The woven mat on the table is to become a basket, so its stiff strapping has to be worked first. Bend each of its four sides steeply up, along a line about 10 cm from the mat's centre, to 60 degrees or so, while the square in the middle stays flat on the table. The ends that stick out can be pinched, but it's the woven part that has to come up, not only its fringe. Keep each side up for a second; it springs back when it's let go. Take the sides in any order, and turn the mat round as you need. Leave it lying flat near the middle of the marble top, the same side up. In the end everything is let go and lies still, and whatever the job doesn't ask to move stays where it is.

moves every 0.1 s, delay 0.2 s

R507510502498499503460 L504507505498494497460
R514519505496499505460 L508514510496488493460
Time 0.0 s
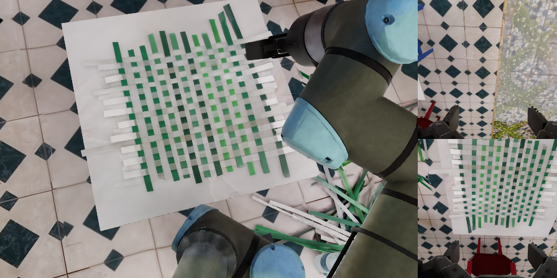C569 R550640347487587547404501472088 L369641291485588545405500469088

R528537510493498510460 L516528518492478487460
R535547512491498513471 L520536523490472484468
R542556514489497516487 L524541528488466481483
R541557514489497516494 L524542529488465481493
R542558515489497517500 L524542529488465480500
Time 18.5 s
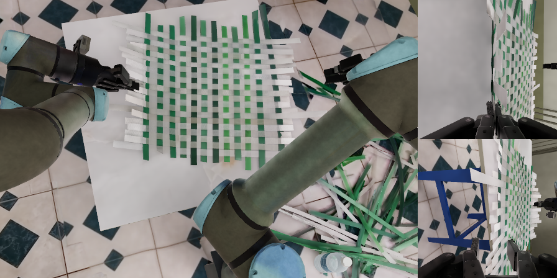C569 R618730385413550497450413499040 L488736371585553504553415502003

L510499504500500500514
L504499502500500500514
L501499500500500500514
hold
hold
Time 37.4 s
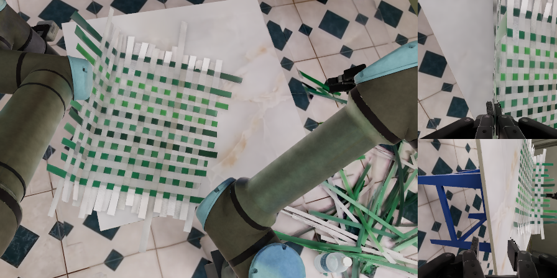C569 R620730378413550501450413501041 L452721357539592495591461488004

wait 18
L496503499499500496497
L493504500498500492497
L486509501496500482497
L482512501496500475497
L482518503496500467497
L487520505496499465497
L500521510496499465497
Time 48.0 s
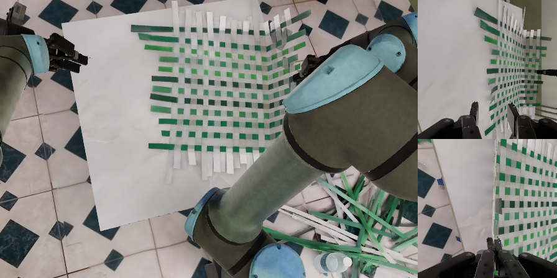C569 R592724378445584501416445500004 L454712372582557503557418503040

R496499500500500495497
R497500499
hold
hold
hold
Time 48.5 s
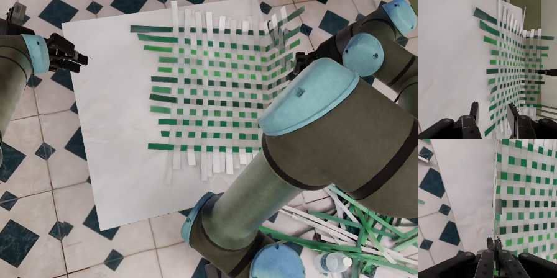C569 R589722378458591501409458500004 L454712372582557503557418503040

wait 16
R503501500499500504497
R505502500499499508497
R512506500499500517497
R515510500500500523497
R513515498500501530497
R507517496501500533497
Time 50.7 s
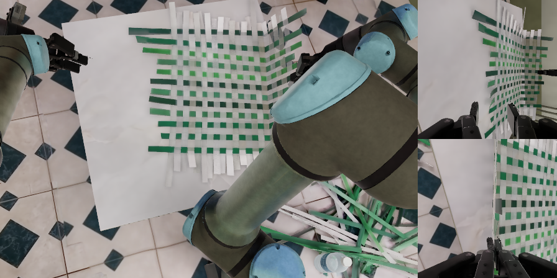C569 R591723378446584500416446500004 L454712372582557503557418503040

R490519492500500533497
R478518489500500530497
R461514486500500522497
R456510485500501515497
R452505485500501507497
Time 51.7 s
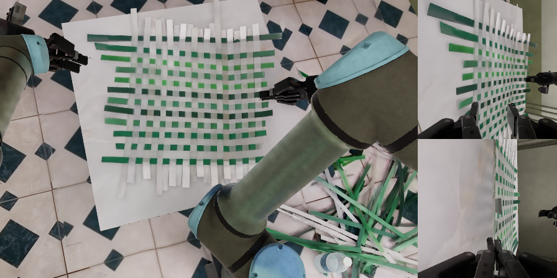C569 R569733369409540501460409500004 L454712372582557503557418503040

hold
hold
R500499500500500500514
R500499500500500500513
R500499500500500500513
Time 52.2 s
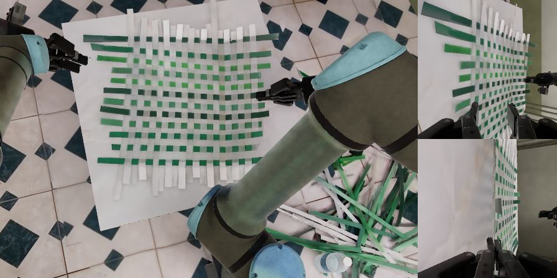C569 R567733368409540501460409500004 L454712372582557503557418503040

hold
hold
hold
hold
hold
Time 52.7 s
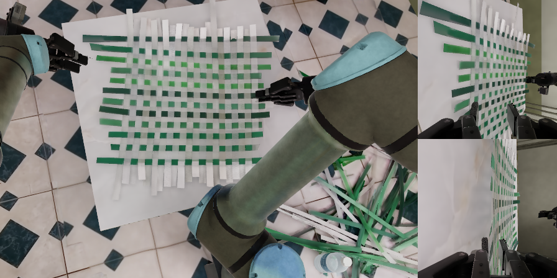C569 R568733368409541501459409500017 L454712372582557503557418503040

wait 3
R505500500500500498500
R510500500500500497500
R520499501500500494500
R526498501500500493500
R531490503500500492524
R531484504500500493524
R530472508500499494523
R530466511500498495509
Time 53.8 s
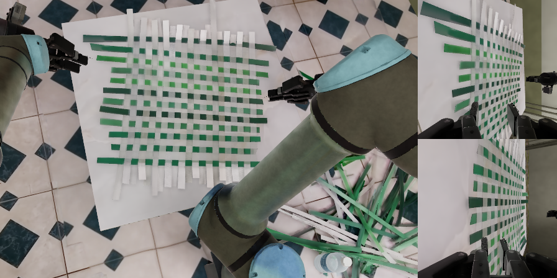C569 R578731369413549501451413500025 L454712372582557503557418503040

R529461513500497495500
R529463512500498496500
R523470509500498496500
R518477507
R509488504
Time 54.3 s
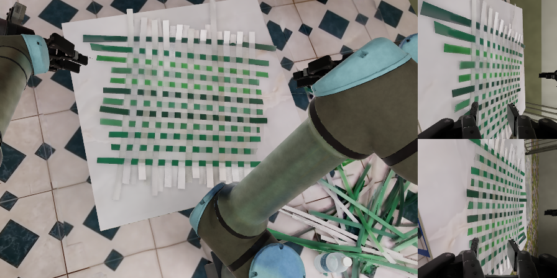C569 R591715374417556498444417499041 L454712372582557503557418503040

R503495502
hold
hold
hold
hold
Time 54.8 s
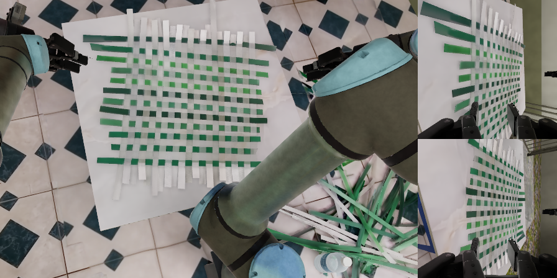C569 R594710375418557498443418498041 L454712372582557503557418503040

hold
hold
hold
hold
hold
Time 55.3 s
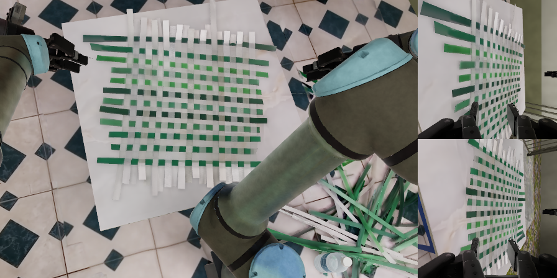C569 R594710375418557498443418498041 L454712372582557503557418503040

hold
hold
hold
hold
hold
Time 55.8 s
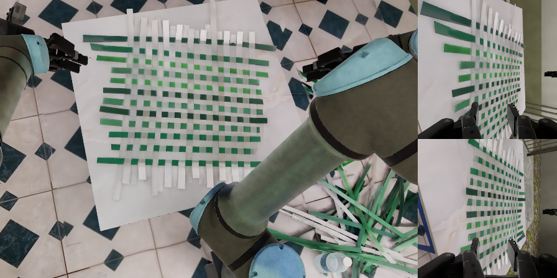C569 R594711375418557498443418498041 L454712372582557503557418503040

done
